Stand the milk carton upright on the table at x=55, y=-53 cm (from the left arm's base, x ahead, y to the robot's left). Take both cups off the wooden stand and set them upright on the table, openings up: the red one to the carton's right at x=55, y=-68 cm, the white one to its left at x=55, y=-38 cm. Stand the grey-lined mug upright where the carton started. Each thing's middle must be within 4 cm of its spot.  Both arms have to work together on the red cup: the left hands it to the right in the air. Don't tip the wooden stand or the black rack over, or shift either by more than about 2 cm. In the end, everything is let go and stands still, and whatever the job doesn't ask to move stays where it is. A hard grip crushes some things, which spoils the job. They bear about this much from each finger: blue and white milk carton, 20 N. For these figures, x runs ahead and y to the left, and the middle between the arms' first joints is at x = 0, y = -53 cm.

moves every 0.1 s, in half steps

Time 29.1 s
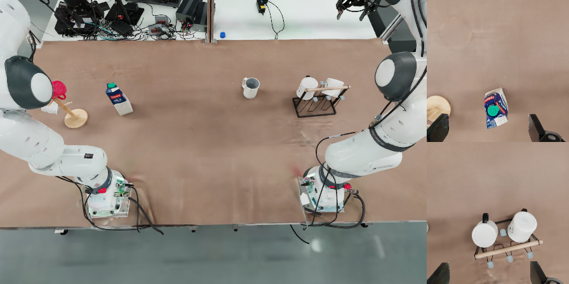C566 R650660466503600496600497491085e642609351 L378666458500600504600500506085e377607337

R490510500500498500460 L494504494498506502500
R480522500500496500460 L488506488498512502500
R448552499500488500460 L469516471494530506500
R420578500502482500476 L451524457492544508500
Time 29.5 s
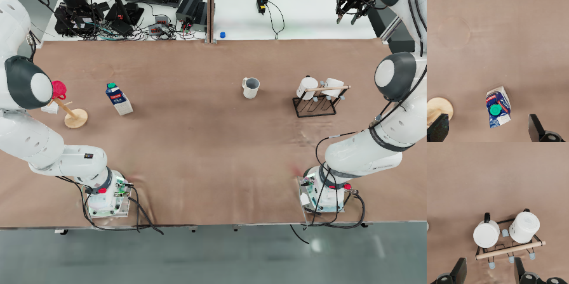C566 R646664467503600495600497493049e642609351 L376667457500600502600500498085e377607336

R394604496502476502491 L427532434488562512500
R382618489502472502500 L410536416486574516500
R378622485502470502500 L404538404486580518500
R380620481504468502500 L404536396486584518500
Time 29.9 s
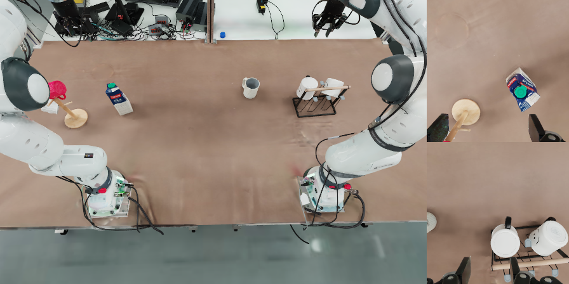C566 R628682468503600496600498506044e639609351 L364674449494600496592504462085e376607333

R382618481504468502500 L406538394486586518500
R384618485504468502500 L408538398488586518500
R384620487504468502500 L408540400488588518500
R384622493502468502500 L408542402488588518500
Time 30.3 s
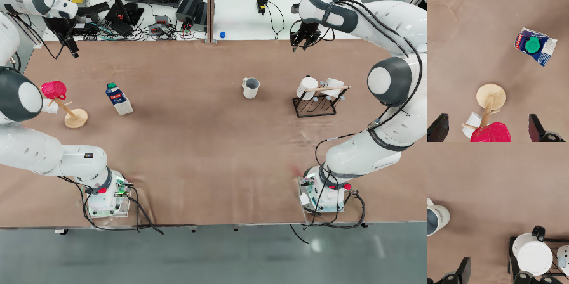C566 R609701465502600497598499521044e635610352 L350681437484598492567505426085e375606324

R382626497502468502500 L408542402488588518500
R382626501502468502500 L410542404490588516500
R382626505502468500500 L420536410490580514500
R384626505502468500500 L430532416492572514500
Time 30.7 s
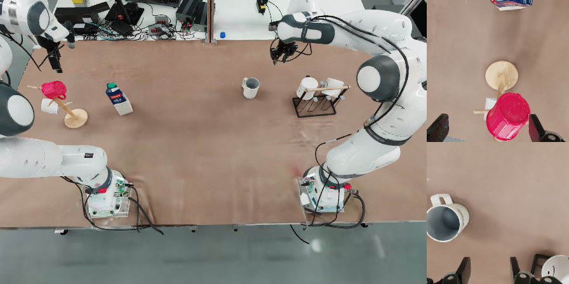C566 R592718464501600497594500534044e631613358 L338687427475597493534502406085e374606314

R390618507504468500500 L449520435496556512500
R396610510504470500500 L465512451498542510500
R422582510504476500500 L481502468500526506500
R444556515502482498500 L488496480502516506500
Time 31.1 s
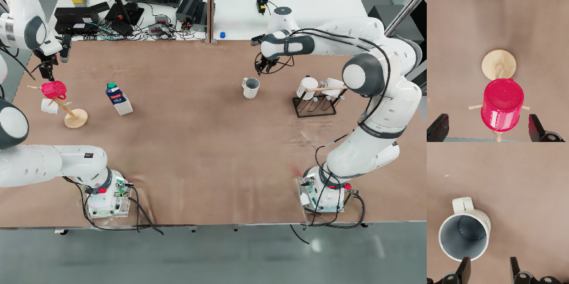C566 R576736463500600498589501546044e625619367 L332691420471596495512499401085e373606306

R470526517502488498500 L490492488502510504500
R486504520504492498500 L490490492504508504500
R496494518504494500500 L492490492504506504500
R498492516504494500500 L492490492504506504500
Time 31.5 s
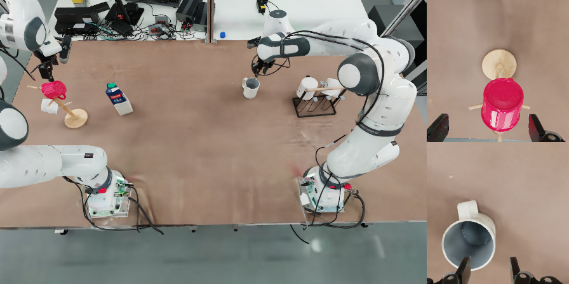C566 R572740464501600498587501549044e623621369 L332691420471596496510499401085e373607305

R498494512502494500500 L492490492502504504500
R500494512 L492490490502504504500
R500496510 L492490490502504504500
R500496510 L492490490502504504500
R500496510 L492490490502504504500
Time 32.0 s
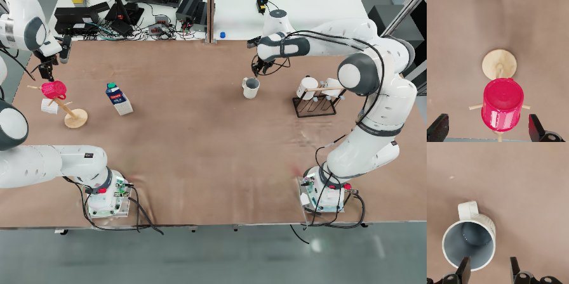C566 R572740464500600498587501549044e623621369 L332691420470595496510499401085e373607305

R500496510 L492490490502504504500
R500496510 L492492490502504504500
R500496510 L496494492
R500498506 L498496494
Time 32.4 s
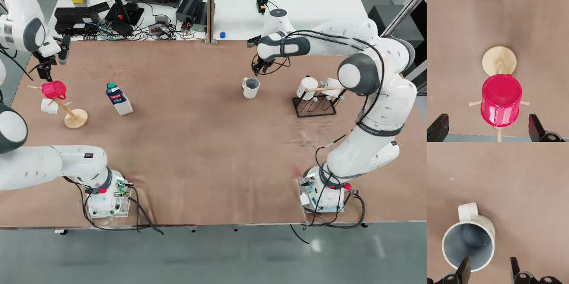C566 R572739465500600499586500551044e624621369 L331690419469595497509500400085e373607303

hold
hold
hold
hold
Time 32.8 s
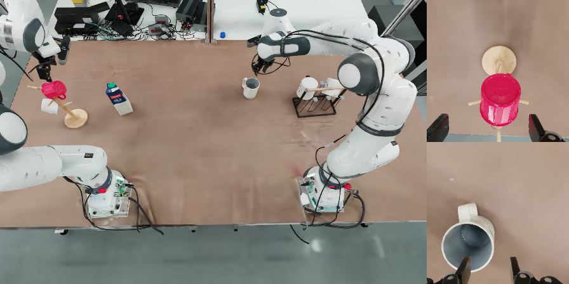C566 R572739465500600499586500551044e624621369 L331690418469595497509500400085e373607303

hold
hold
hold
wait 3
R500518498 L498506490500506502500
